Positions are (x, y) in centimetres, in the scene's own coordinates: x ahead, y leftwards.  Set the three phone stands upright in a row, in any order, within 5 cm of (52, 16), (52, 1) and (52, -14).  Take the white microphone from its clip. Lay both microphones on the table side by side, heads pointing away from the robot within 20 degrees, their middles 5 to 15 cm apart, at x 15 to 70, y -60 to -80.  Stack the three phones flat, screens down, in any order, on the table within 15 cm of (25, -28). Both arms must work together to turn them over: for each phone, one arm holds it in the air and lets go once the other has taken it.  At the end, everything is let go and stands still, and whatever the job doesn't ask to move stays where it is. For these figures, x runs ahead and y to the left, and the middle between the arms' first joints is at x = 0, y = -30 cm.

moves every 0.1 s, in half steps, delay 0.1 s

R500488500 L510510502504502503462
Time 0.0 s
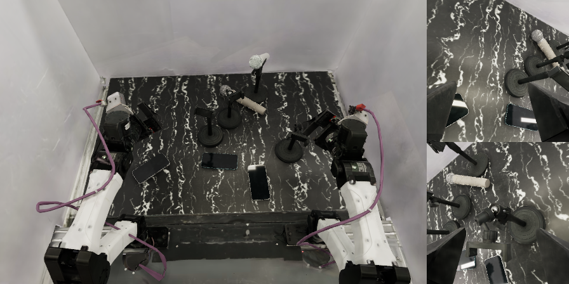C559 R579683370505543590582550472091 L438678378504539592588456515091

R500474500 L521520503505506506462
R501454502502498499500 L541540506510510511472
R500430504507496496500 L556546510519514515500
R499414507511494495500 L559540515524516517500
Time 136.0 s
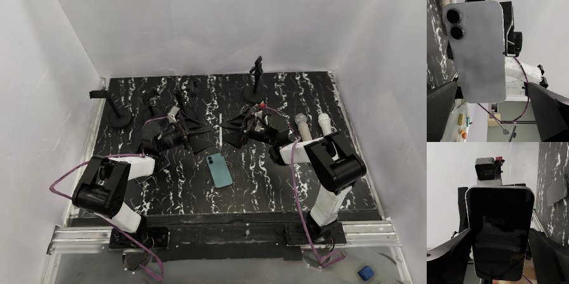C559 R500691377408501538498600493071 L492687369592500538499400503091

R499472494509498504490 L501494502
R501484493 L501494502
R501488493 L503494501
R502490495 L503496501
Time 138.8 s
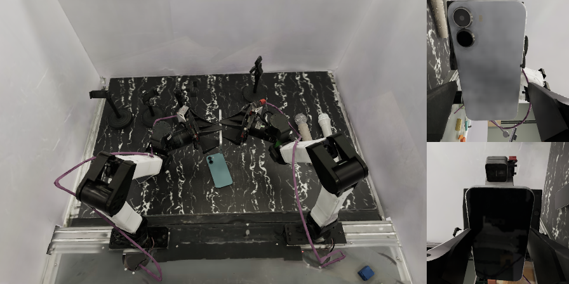C559 R500687377408498538496600497071 L501686368592499538498400501091

L499504503
L499504503
L499504503
L498504501
L498504501
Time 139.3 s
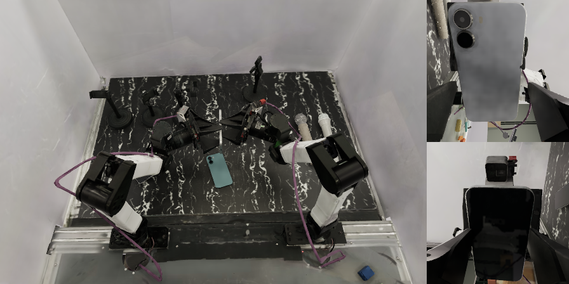C559 R500687377408498538496600497071 L501686369592499539498400502091

L500504500
hold
hold
hold
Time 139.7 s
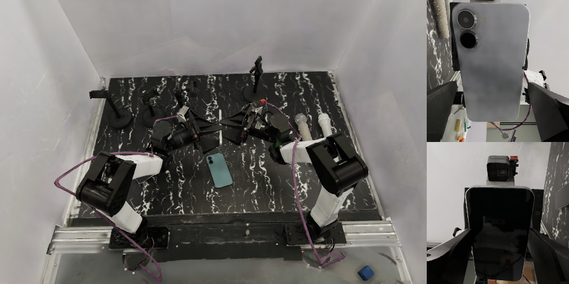C559 R500687377408498538496600497071 L501686369592500539499400503091

hold
L500500500502500499460
L500500500502500499460
L500500500502500499460
L499500498502500499460
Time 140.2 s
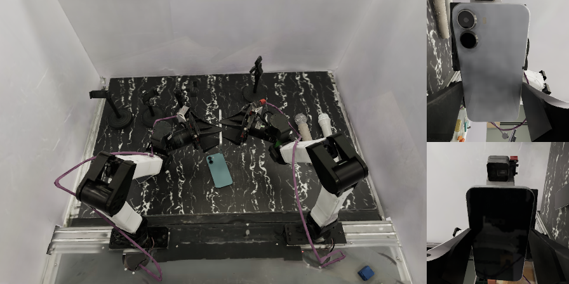C559 R500687377408498538496600497071 L501686369592500539499400503071

L500500500502500499460
L499500498502500499460
hold
hold
R502502499500498500521
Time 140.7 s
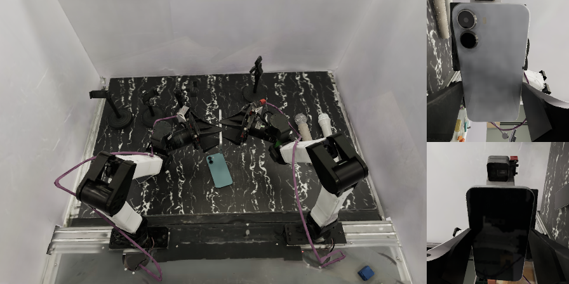C559 R500687377408498538496600497071 L501686369592500539498400503071

R502502499500498500521
R499502498500498500520
R500502500 L499496498
L499494498
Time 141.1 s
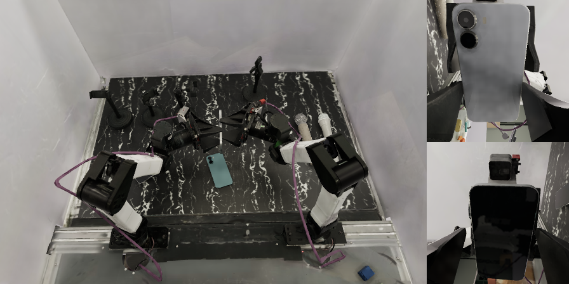C559 R500687376407497537496600497090 L501687369592500539499400503071

L499494498
L499496498
R505502502 L499496498
R510502502 L499496498
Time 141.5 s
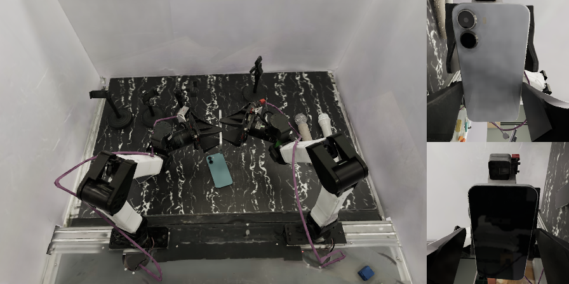C559 R500687376407497537496600497090 L501687369592499539498400502071

R530502503 L490496498
R548502503 L481496498
R569502504504502500500 L467506496496498504490
R581498502511502499500 L454514494491494509490
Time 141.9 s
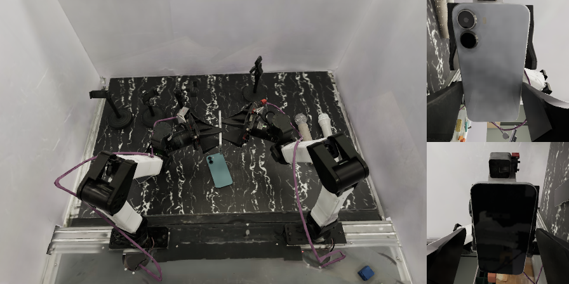C559 R504689377407498537497600496090 L499688369592500540499400504071

R588490497523500497500 L454530485483490520490
R591486490532498497500 L462550477476488528490
R565482488530496498500 L478546478477492525490
R562484485536496496500 L479566481470488529490
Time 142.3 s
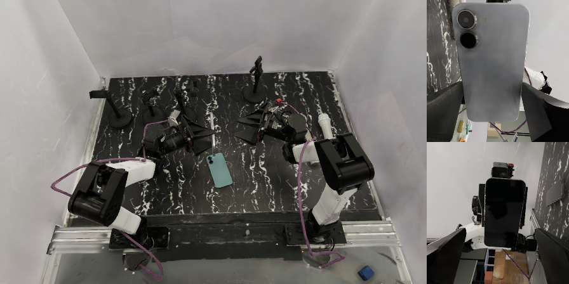C559 R518689379408496539497600502090 L493690367589510545507401508071

R559486484538494492500 L478582482463484534490
R550492484536496491500 L478590478462482541490
R541494488530498492500 L480588474463484547490
R521496488521498494500 L489580474468488552490
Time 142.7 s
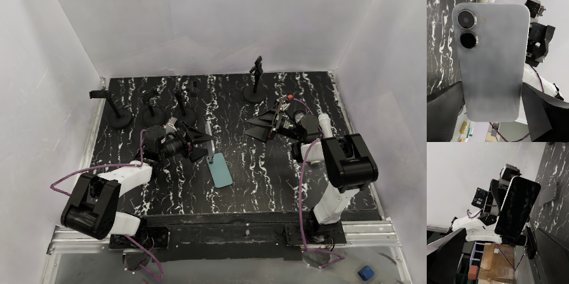C559 R526688378407493536499599516090 L491700365582529550520405523071

R510498488513498496500 L496572478472490556490
R505498493510500497500 L502556486477492558490
R504498496506502499500 L501544488482492558490
R505500497505502497500 L499544489482492558490
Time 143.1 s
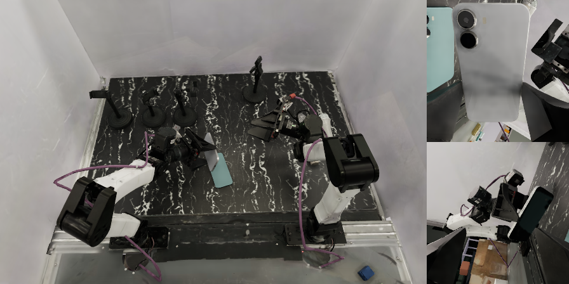C559 R526687377406492534499598521090 L492710362569555547543416534071

R505500497 L494552487481492561490
R504502498 L493558486480492563490
L489560483480494563490
L488552481485498563490
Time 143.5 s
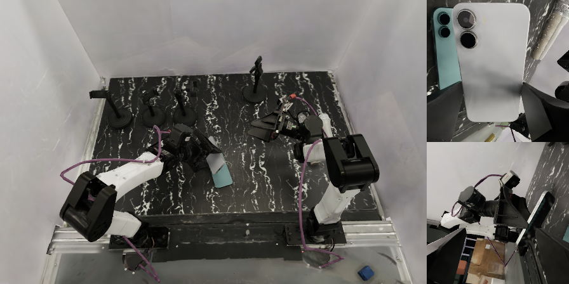C559 R526688376406492534500597523090 L494716360551573545562432539071

L488544481489500563490
L489538483492504564490
L488534481494506565490
L485534483495506567490
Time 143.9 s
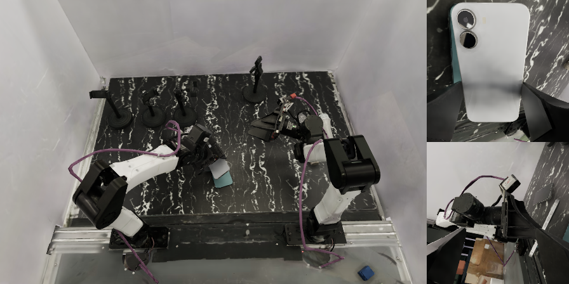C559 R526688376406493534501597523090 L497721358532585541579452538071

L479534481496506569490
L477532480494506570490
L474530479495508572490
L470530479496506564490
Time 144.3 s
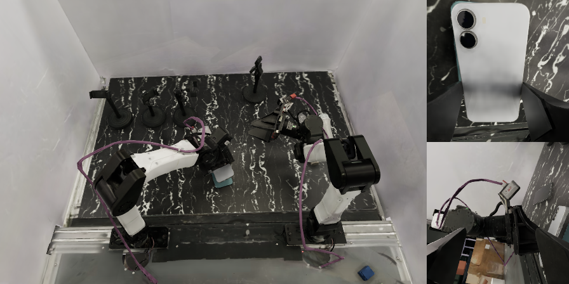C559 R526688376406493534501597523090 L501726357511591540591474533071

L463532480496506560490
L456534484496502547490
L457532490496498538490
L461524493498498528490
